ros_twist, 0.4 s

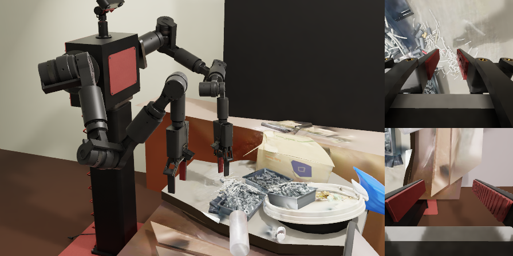R 433 -435 217, -2 1 -100, -1 -100 -1, 86. L 460 28 70, 5 -5 -100, -76 64 -7, 35. Camera 937 -1676 912, -32 88 -34, 94 34 0

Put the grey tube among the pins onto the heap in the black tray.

right_twist: {linear: {x: 0.000, y: 0.000, z: 0.000}, angular: {x: 0.00, y: 0.00, z: 0.00}}
right_gripper: {position: 0.086}
left_twist: {linear: {x: -0.024, y: 0.059, z: -0.062}, angular: {x: 0.11, y: 0.08, z: -0.11}}
left_gripper: {position: 0.037}
